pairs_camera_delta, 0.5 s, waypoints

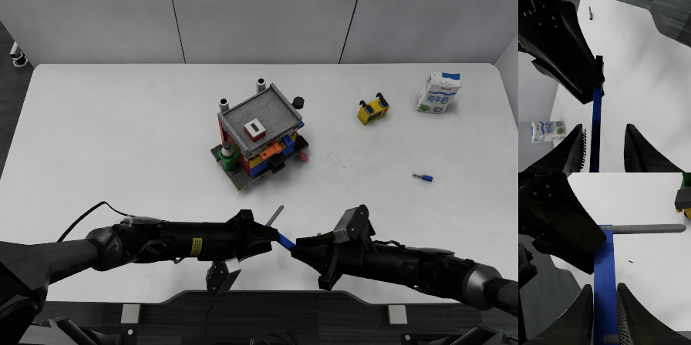R 72 133 710, -87 -7 49, 46 -48 75, 15. L 17 120 717, 89 8 45, -39 66 64, 26. Camera 840, 0 -43 -90

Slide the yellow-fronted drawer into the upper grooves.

R: position x=+0 y=+0 z=+0 rotation rx=+0.0 ry=+0.0 rz=+0.1 grip=-15 | L: position x=+6 y=-5 z=-1 rotation rx=+1.2 ry=+0.4 rz=-0.1 grip=+1
